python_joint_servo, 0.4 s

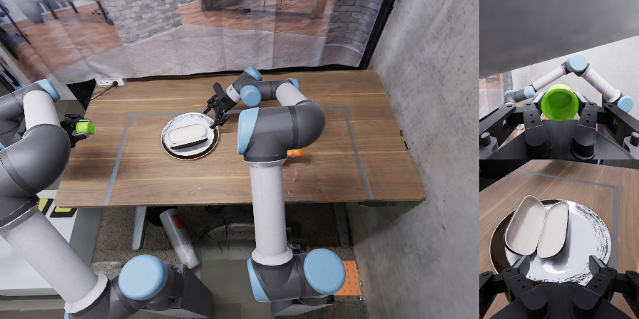R joints -176 -41 72 -102 -42 -115, 674 112 60, -27 73 -63, 94 35 0, 84. L joints -146 -52 69 1 -144 195, 423 460 340, -1 -98 18, -100 1 0, 42. Camera -134 -32 1042, 52 1 -86, -3 -100 -2
right.servo_j([-3.079, -0.713, 1.259, -1.779, -0.735, -2.008])
right.gripper.move(0.084)
left.servo_j([-2.545, -0.902, 1.201, 0.015, -2.507, 3.405])
left.gripper.move(0.042)

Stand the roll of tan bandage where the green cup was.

right.gripper.move(0.085)
left.servo_j([-2.540, -0.894, 1.200, 0.026, -2.510, 3.414])
left.gripper.move(0.002)
